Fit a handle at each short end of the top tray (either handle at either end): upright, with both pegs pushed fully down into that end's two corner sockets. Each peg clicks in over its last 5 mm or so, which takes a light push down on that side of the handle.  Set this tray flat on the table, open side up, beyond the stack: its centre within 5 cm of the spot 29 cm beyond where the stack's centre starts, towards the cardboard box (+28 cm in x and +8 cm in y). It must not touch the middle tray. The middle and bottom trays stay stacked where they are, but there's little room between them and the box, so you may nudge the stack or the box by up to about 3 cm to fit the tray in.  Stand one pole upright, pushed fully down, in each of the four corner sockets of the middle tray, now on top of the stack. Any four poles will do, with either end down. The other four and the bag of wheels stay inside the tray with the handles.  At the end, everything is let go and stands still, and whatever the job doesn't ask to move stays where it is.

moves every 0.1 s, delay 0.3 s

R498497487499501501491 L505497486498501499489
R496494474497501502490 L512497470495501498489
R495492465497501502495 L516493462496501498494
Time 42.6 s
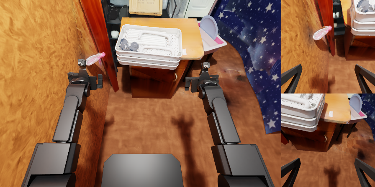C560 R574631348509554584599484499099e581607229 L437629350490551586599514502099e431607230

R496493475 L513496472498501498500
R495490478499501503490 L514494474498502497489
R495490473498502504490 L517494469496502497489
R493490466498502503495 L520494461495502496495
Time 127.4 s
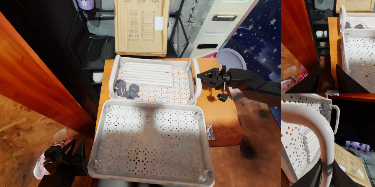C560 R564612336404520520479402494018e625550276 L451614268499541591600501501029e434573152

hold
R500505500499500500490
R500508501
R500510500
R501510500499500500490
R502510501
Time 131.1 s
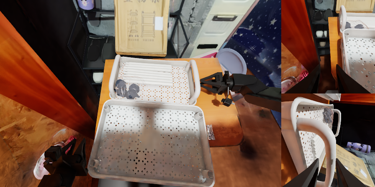C560 R572617331404521519479402497030e627550274 L451614268499541591600501501029e434573152

R505472505504499501500
R502493502
R502495502
R501495503
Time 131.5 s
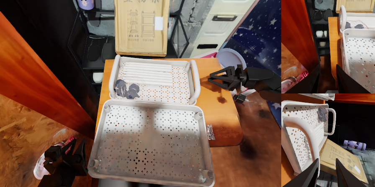C560 R574605330404520519479402497030e632543270 L451614268499541591600501501029e434573152

R501495503
R502495503
R501496502
R500497502
R499497502
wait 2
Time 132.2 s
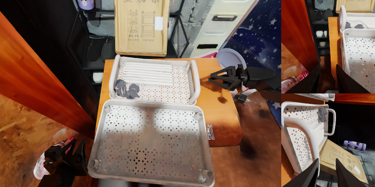C560 R574605330404520518479402497030e633542270 L451614268499541591600501501029e434573152

hold
hold
R500494500e501494499 L500494500e501494500
R501487500e501487499 L500487500e501487499
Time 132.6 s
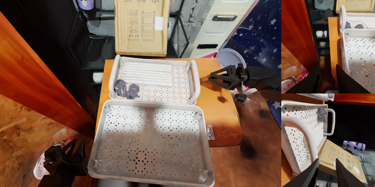C560 R574604330404520518479402497030e633542270 L451614268499541591600501501029e434572152

R501481499e500480499 L499480500e500480500
R501475499e500474499 L499474500e501474500
R501470499e501469499 L499469500e501469499
R501466499e500465499 L499465500e501465500
R502462500e501461499 L499461499e501461500
R505462499e501460498 L499458500e501457500
R505467498e500464497 L499461500e501458501
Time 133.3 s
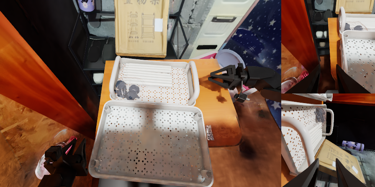C559 R571601335403519517480402496030e631539275 L449612272499542591600500501029e433571156

R504474498e499471497 L498468501e501462502
R503480498e498477497 L498475500e501466502
R503483498e498480497 L498479500e501469502
R503485498e498482498 L498481500e501472502
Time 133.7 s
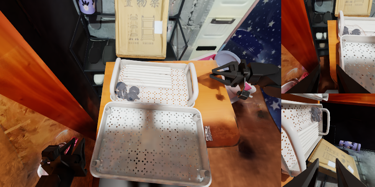C560 R576601330403519518480402495030e636540269 L454612267500542591600500500029e437574150

R503486498e498482498 L498482500e501475502
R502485499e498483499 L499482501e501477502
R499485500e498483500 L499481501e501480502
R497485500e498485502 L499482501e500482501
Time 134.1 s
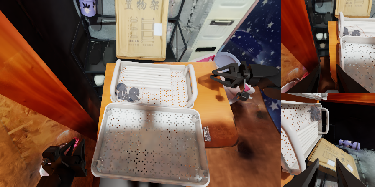C560 R577602330404520520479402497030e634540269 L452613269500542591600500499029e434572153

R496487500e498487502 L500484502e500485501
R497490500e498490501 L500487502e500488501
R497493500e498493501 L500490502e500491501
R497496500 L500493502
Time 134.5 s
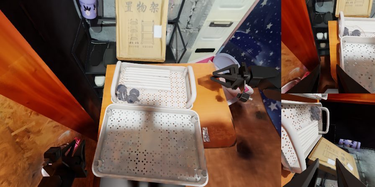C560 R575603334404520520479402497030e632540273 L449613271499543590600501500029e433572156

R497499499 L500495502
R497500500 L500498502
R497500499 L500498502
R497500499 L500498502
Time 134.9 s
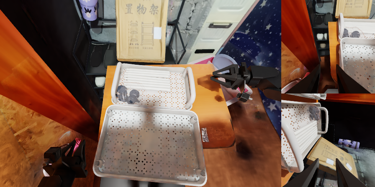C560 R572604333404520520479402497030e629542271 L446615270499543590600501500029e429573154

R497500499 L500498501
R497500499 L500498501
R497500500
R497500500
R498499500
hold
R500499502500501500500e500499500
R497498508499504501500e499499502
R493497517497508503500e496500506
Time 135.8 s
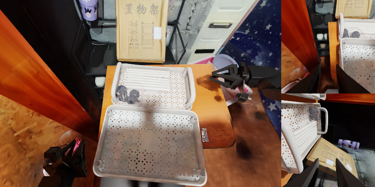C560 R571604333404520520479402497030e628542272 L446615270499543590600501500029e429573154

R488496525496512505500e493501510
R485496531494514506500e490501514
R484497535492516507500e488501516
R483501539490519506500e486501518
R483504540488520506500e484500520
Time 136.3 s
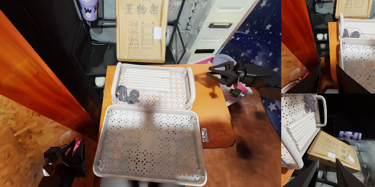C560 R568604343408516536485401507030e626543275 L446615270499543590600501500029e429573154

R481508538486520505500e482499522
R482513536484521503500e481498523
R480517531482520502500e479497523
R479522525480519500500e478496523
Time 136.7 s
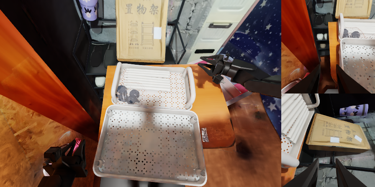C560 R564606358420517558497403525030e621544281 L446615270499543590600501500029e429573154

R478525517478518498500e477495524
R477527508477516496500e476493523
R477527500476514494500e475491523
R476526492476512492500e474490522
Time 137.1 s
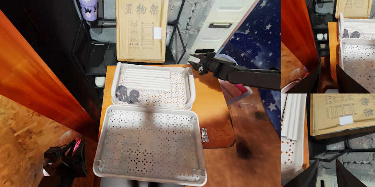C560 R559617371443536574511415551030e613543290 L446615270499543590600501500029e429573154

R476522485476509490500e475489520
R477519479476506490500e475489519
R479514475478504489500e476488517
R483509473480503488500e476488516
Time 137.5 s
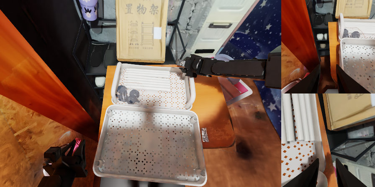C560 R551630369466568565519437575030e603541299 L446615270499543590600501500029e429573154

R484505472481501488500e478488514
R487502473483499488500e479488512
R489498476485498490500e481489510
R493496479488498491500e485489508
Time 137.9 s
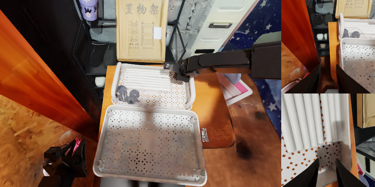C560 R544638358484590540517462591030e593538305 L446615270499543590600501500029e429573154

R496495484491499493500e488491506
R497495487493498495500e491493504
R498496493496498497500e495495503
R499497498e497496501
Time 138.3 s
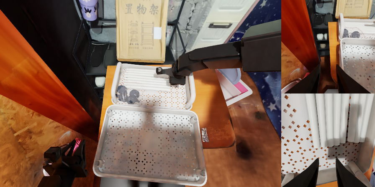C560 R540638348497598520512480597030e586535309 L446615270499543590600501500029e429573154

R500497500
R501497501
R501497501
R501497501
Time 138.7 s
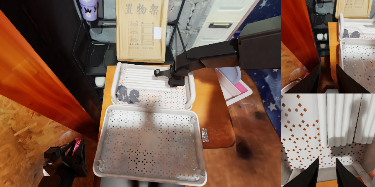C560 R540638345500599515509485598030e584534310 L446615270499543590600501500029e429573154

R500497501
R500498500
hold
hold
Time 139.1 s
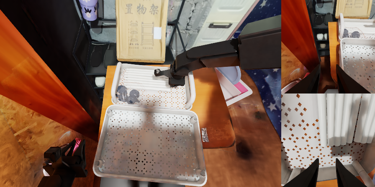C560 R540638345500599515509485598030e584533310 L446615270499543590600501500029e429573154

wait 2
R503510498
R506521496
R509530495
R512535492e505535490
R509531495e506534489
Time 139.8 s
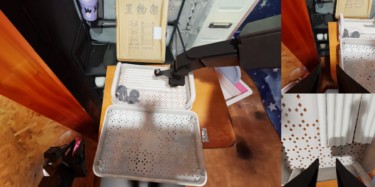C560 R540638345500599515509485598030e584534310 L446615270499543590600501500029e429573154

R505526498500504501500
R502514504
R491506505
R487502503
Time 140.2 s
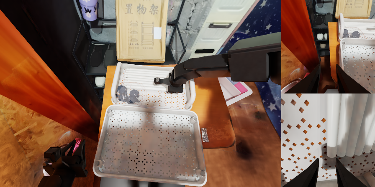C560 R542652342501599514507486599030e583544308 L446615270499543590600501500029e429573154

R493502500e500508497
R502503493e509509493
R504504488
R504503486
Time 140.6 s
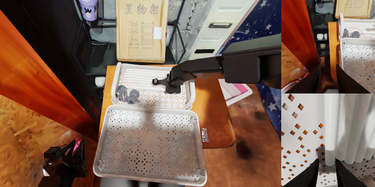C560 R538652344502599516507484599030e581547308 L446615270499543590600501500029e429573154

R507502488
R509502491
R508502490
R508503489
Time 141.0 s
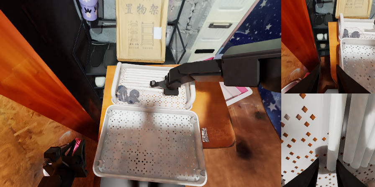C560 R536653340501599515506485599030e582549307 L446615270499543590600501500029e429573154

R508502492
R509502498
R509502504
R509502504
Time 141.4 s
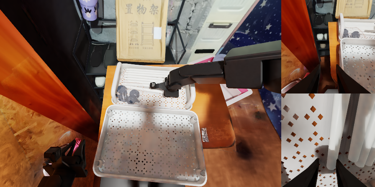C560 R536653337501599515506485599030e583549306 L446615270499543590600501500029e429573154

R508501504
R506501502
R505501502
R506501502
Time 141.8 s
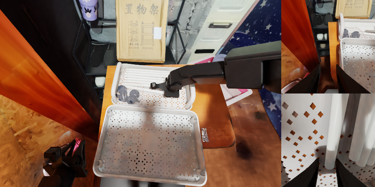C560 R537653338501599515507485599030e584549306 L446615270499543590600501500029e429573154

R506501500
R506501499
R505500500
R504499500
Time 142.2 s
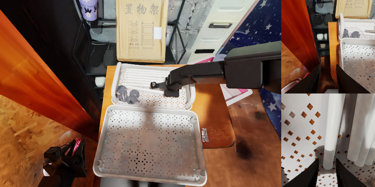C560 R537653339501599515507485599030e584549306 L446615270499543590600501500029e429573154

R502499500
hold
hold
hold
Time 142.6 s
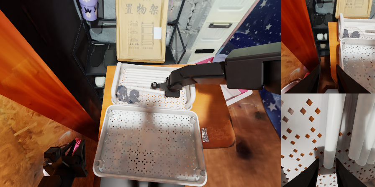C560 R538653338502599515508485598030e584549306 L446615270499543590600501500029e429573154

hold
R491498500499506501500
R482498501499512501500
R471498502499507502500
R464498503
R456497504
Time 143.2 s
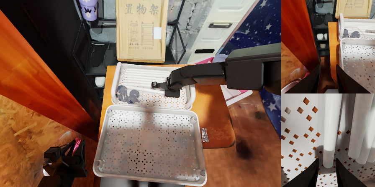C560 R538653339503599515514485598030e584550306 L446615270499543590600501500029e429573154

R457498503
R472498502
R478498503
R480498502
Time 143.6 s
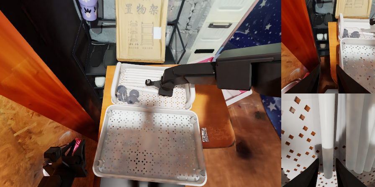C560 R527653340502599514518486597030e578552307 L446615270499543590600501500029e429573154

R475498502
R474497500
R481498499
R484498500
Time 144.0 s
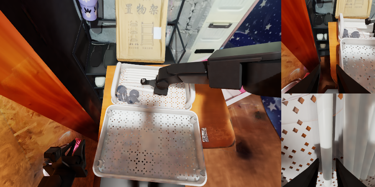C560 R523653342503599514518485597030e573553308 L446615270499543590600501500029e429573154

R484499500
R481499499
R479499499
R479500498
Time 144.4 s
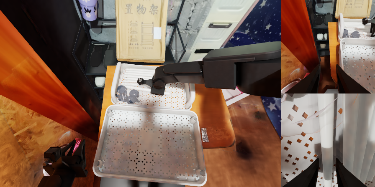C560 R521653342503599514518485597030e570554308 L446615270499543590600501500029e429573154

R481500497
R483500496
R484500495499499502470
R485500495499499502470
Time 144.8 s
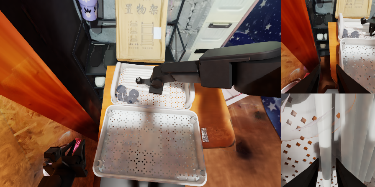C560 R519653343504599515519485597030e569554309 L446615270499543590600501500029e429573154

R487499496499499501485
R487499496499499501485
R487499496500499501485
R489499496
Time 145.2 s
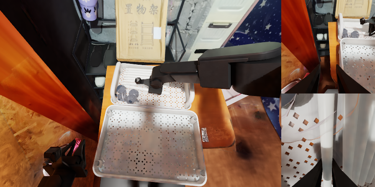C560 R518654343504599514519485597016e568554309 L446615270499543590600501500029e429573154

R490499496
R492499496
R495499498
hold
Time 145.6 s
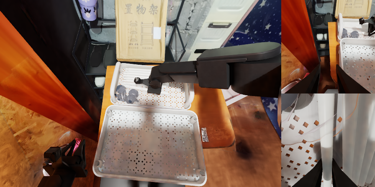C560 R517654343503599515519485597016e567554309 L446615270499543590600501500029e429573154

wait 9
R502490500
R504481500
R508462498500498504490
R514445502500498509490
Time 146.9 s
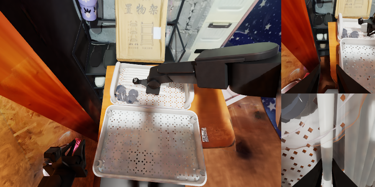C560 R515654342503599514519486597016e567554309 L446615270499543590600501500029e429573154

R512440502500497514490
R502445498500496517490
R490455491499494519490
R487461493499494519490
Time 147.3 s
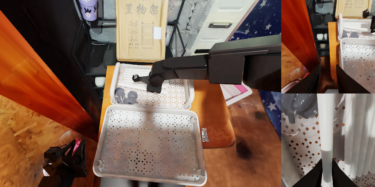C560 R514641339493599511516490598016e575548309 L446615270499543590600501500029e429573154

R488466496499496518490
R490468499500497518490
R490469499500496518490
R491471498499496518490
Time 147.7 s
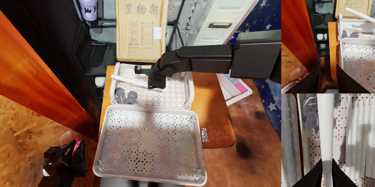C560 R506625333462592504508499600016e587542307 L446615270499543590600501500029e429573154

R490472497499497518490
R491473497499497517490
R490476493498496517490
R489478494498496517490
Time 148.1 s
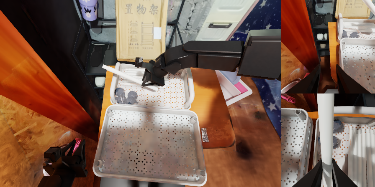C560 R499615330440580499500502600016e591542305 L446615270499543590600501500029e429573154

R487480494499497517490
R485481494499497517490
R481483489499496517490
R478485489499496516490
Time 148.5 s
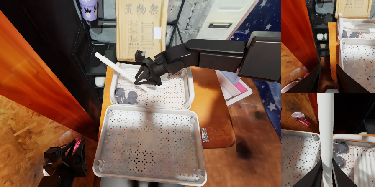C560 R490605324421560490491505599016e593544304 L446615270499543590600501500029e429573154

R483490492499497510490
R481493491500497509490
R479491490500497513490
R480494489500497510490
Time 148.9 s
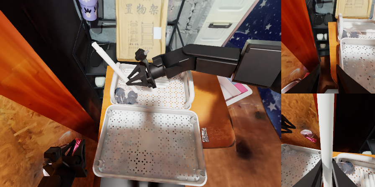C560 R482598318409537482483506598016e591550303 L446615270499543590600501500029e429573154

R477496486500497510490
R476493486500497513490
R476495485499497511490
R477501486499497509490
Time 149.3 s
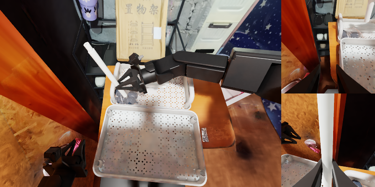C560 R473595312405521477477503597016e585556302 L446615270499543591600501500029e429573154

R482503491500498508490
R485507494500499506490
R490506497500499504490
R496508502
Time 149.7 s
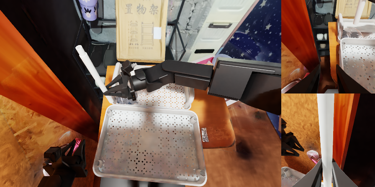C560 R465594305404506472472501596016e579562302 L446615270499543591600501500029e429573154

R500511505
R502512505
R501511503
R500509502
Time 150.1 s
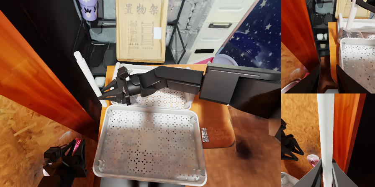C560 R461596303404500470470501596016e575566301 L446615270499543591600501500029e429573154

R500510502
R501511501
R501510501
R501507500
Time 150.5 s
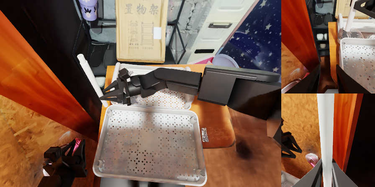C560 R461599304404499471471500596016e574567301 L446615270499543591600501500029e429573154

R501505500
R501504500
R501504500
R501504500
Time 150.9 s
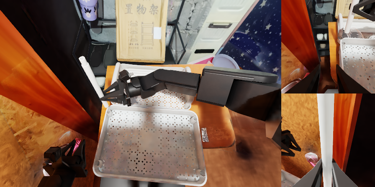C560 R461601305404499472472500596016e573568300 L446615270499543591600501500029e429573154

R501504500
hold
hold
hold
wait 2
